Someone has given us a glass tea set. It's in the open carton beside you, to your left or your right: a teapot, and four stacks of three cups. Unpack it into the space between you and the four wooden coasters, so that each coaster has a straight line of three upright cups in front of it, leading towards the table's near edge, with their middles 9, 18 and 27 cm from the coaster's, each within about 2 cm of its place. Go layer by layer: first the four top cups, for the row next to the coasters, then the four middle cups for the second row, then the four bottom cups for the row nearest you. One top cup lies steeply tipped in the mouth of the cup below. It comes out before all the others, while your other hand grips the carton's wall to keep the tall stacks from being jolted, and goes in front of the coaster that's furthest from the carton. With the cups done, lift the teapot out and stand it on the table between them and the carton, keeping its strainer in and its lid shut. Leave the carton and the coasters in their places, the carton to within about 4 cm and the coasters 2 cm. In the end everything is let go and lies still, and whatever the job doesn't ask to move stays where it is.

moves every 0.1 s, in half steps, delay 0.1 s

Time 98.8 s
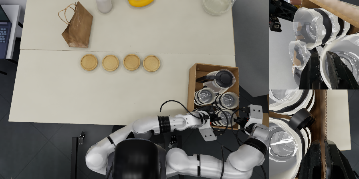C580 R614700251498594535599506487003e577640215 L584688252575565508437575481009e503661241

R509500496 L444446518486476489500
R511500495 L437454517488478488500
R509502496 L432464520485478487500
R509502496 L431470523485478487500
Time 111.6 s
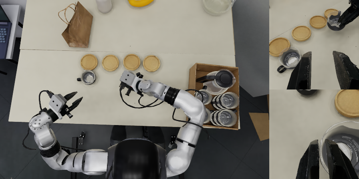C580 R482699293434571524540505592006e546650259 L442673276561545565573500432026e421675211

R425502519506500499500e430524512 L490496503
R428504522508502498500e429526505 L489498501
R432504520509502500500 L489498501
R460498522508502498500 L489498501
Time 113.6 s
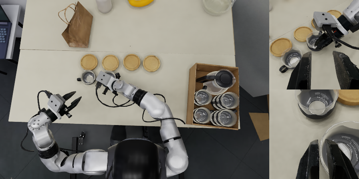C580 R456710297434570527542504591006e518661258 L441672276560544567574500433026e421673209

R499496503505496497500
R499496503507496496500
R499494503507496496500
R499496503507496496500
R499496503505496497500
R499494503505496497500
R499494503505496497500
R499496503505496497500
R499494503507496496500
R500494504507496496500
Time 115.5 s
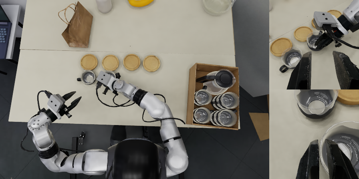C580 R457711297434570527542505591006e518661258 L440672276560544567574500433026e421673209

R498494501507496496500
R498494501505496497500
R498494501505496497500
R499494503505496497500
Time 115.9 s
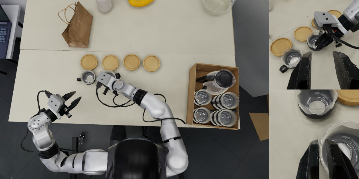C580 R457711297434570527541504591006e518661258 L440672276560544567574500433026e421673209

R499494503505496497500
R496504502507496496500
R496514502509498496500
R498518505510498493500
R499516507508498494500
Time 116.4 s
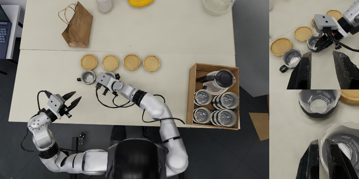C580 R456713296434570527541504591006e517662258 L440672276560544567574500433026e421673209

R498510505509498496500
R500508504507496496500
R501506502506496495500
R504504503504496494500
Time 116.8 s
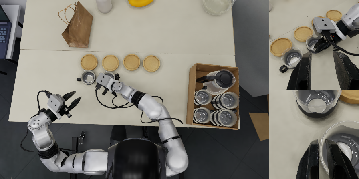C580 R455714297434569529542502591006e516664257 L440672276560544567574500433026e421673209

R504504498504496494521
R505504497504496494521
R504502498505496496513
R503500501505496496500
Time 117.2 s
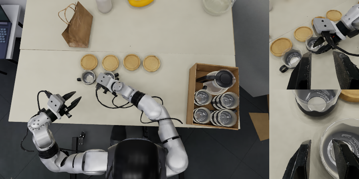C580 R455715297435570529542502591025e515664256 L440672276560544567574500433026e421673209

R501498502505496496500
R501498502505496496500
R500498500505496496500
R501472502505496496500
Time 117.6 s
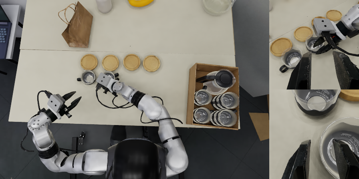C580 R456715297435570529542502591025e516664257 L440672276560544567574500433026e421673209

R501448502505496496500
R520436499505502497500
R535440490502506499500
R557454490502508499500
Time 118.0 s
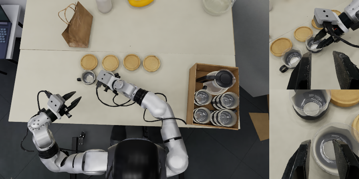C580 R460708299437570532545500589025e521660259 L440672276560544567574500433026e421673209

R557464485502506499500
R563472487503506501500
R561480484501504502500
R561482484501504502500
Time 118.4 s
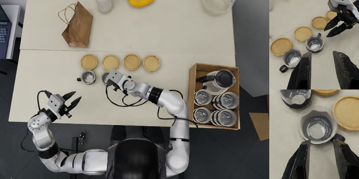C580 R473704299440571537553501585025e536657261 L440672276560544567574500433026e421673209

R563482487501504502500e568508485
R567482492503508501500e568508480
R566478494505506502500
R567474496507506501500
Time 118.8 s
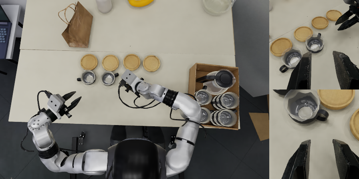C580 R487703297442572539559504580025e549658258 L440672276560544567574500433026e421673209

R568478494505508502500
R562478490504506503500
R565478493504508503500
R567478492504508503500
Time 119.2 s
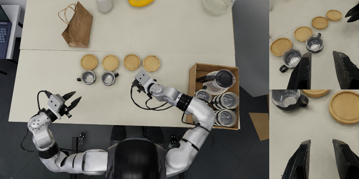C580 R502702297446571545566503575025e560656252 L440672276560544567574500433026e421673209

R564478489502508504500
R566476490503510501500
R561478488503508501500
R565478488503510501500e535488452
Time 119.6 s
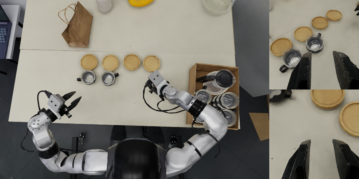C580 R516700295450572549572504569025e568653244 L440672276560544567574500433026e421673209

R564478489504508503500e532488451
R564476489504508500500
R568472494508510498500
R565476491504508500500
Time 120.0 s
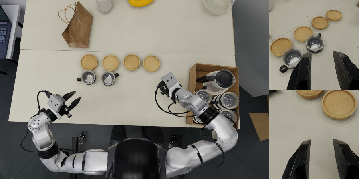C580 R530698293454572552579505562025e574650235 L440672276560544567574500433026e421673209

R566478490504510500500
R568478489504510498500
R570480488504512498500
R568480489504510498500
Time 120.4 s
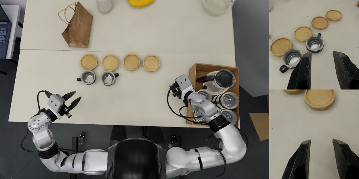C580 R543695290459572556584505555025e577646227 L440672276560544567574500433026e421673209

R573482491504512498500
R577482489504514498500
R577486485501514497500
R579484484501514497500
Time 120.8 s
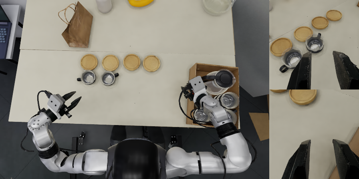C580 R556692288464571560588505547025e577642220 L440672276560544567574500433026e421673209

R577484485501514497500
R581484483501514497500
R581486483501516497500
R582486482501516497500
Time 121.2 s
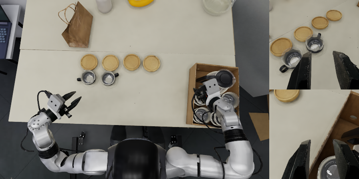C580 R569689286470571564592505538025e576638215 L440672276560544567574500433026e421673209

R582484480500516496500
R583482479500516496500
R584482477500516496500
R586484476500518496500
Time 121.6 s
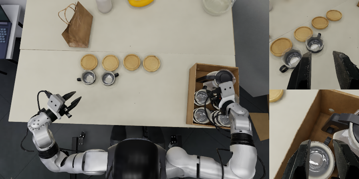C580 R582686283476571567595505530025e576637213 L440672276560544567574500433026e421673209

R588482475500518496500
R585482474500518496500
R583482475498518496500
R557490481498512496500
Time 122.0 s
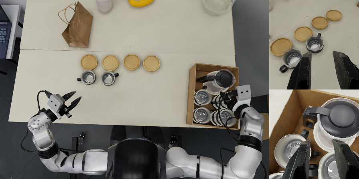C580 R596683280483570570598504520025e576637213 L440672276560544567574500433026e421673209

R549496481496512497500
R546496480498512496500
R547496482498512496500
R540498483496510497500
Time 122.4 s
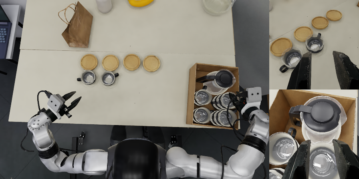C580 R604682278488570571599503513025e576638214 L440672276560544567574500433026e421673209

R531498485496506497500
R526502485496508497500
R523504489498508496500
R523508489497508499500
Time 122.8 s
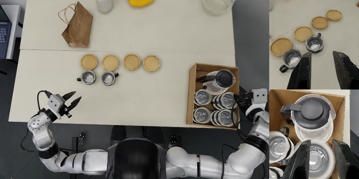C580 R608681276491570571599503510025e577639215 L440672276560544567574500433026e421673209

R523508489499508498500
R524506486499510498500
R521504488499508498500
R515502490498506496500
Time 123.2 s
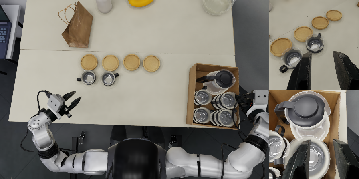C580 R610683276493570571600503506025e577640216 L440672276560544567574500433026e421673209

R511502490
R507502492
R506500490
R506500490
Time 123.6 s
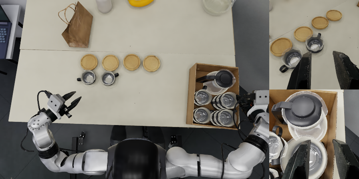C580 R611683276495570571600502505025e577640216 L440672276560544567574500433026e421673209

R506500490
R507500492
R507500492
R509500491
R507500492
R507500492
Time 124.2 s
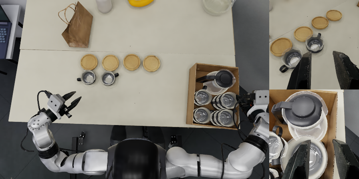C580 R611683276495570571600502505025e577640216 L440672276560544567574500433026e421673209

R507500492
R506500490
R506500490
R507500492
R507500492
R507500492
R507502492
R507500492
R505500493
R505500493
R505500493
R505500493
R505500493
R505500493
R509518491497494499500
R512536492497486499500
R513542494498490496500
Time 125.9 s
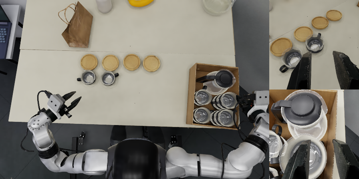C580 R611685275493570571600503507025e577641217 L440672276560544567574500433026e421673209

R510536493
R506528495
R502526499
R502518499
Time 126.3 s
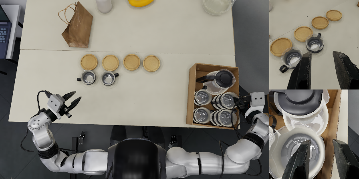C580 R612692275491571570599502511025e578645219 L440672276560544567574500433026e421673209

R505510497
R505506497500500500494
R505504496498500501494
R506500495499502498488
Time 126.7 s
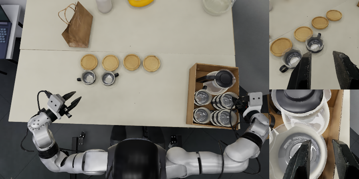C580 R612694275490571570599502511022e578646220 L440672276560544567574500433026e421673209

R504500494499502498488
R502502495497500499490
R505500496500500500493
R505500496497502499495
